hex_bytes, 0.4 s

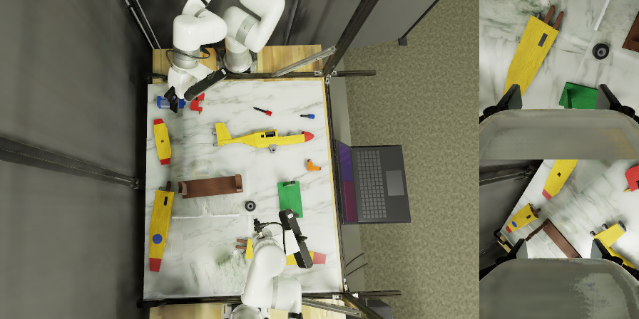R -190 1018 371, -17 85 -50, 59 49 64, 89. L 82 1047 -92, 3 100 6, -35 -4 94, 89. Camera 1284, 0 98 17, 100 0 0

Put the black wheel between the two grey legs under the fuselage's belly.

80080080080080080000078EB6AC07822842389000
